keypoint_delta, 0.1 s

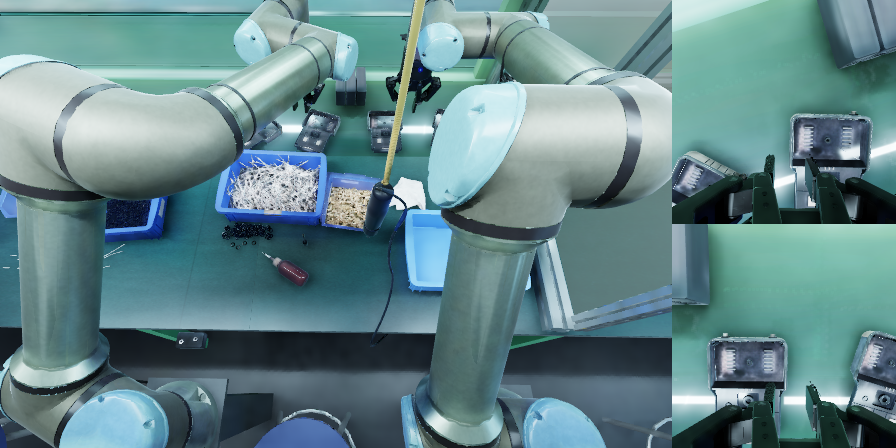R 186 667 677, 0 100 -1, 100 0 -1, 31. L -100 676 693, -1 100 0, 94 1 -34, 31. Camera 753, -1 90 44, 100 1 0

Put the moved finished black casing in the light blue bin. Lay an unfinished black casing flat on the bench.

R498507503501501499501501499 L500500500496500501504500499
